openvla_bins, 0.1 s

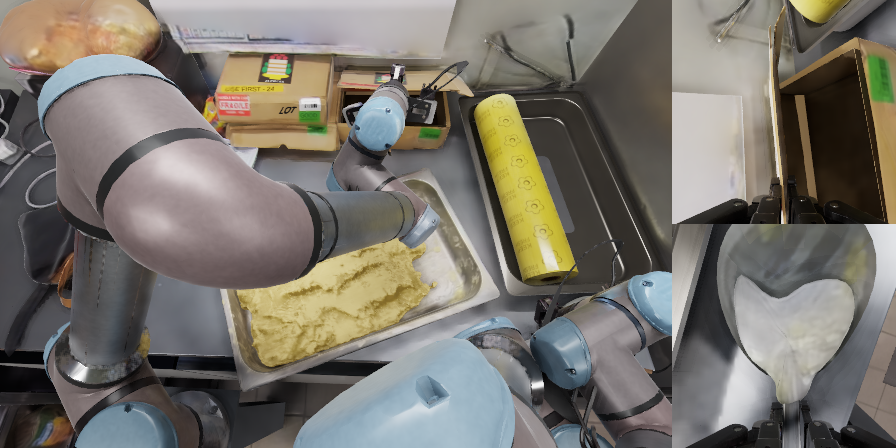R 414 230 709, 2 44 90, 29 86 -43, 16. L 137 -310 814, 22 -51 83, -12 83 54, 6. Camera 769, -3 -44 -90

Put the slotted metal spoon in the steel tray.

128 127 125 128 128 128 1 128 131 127 128 128 128 1
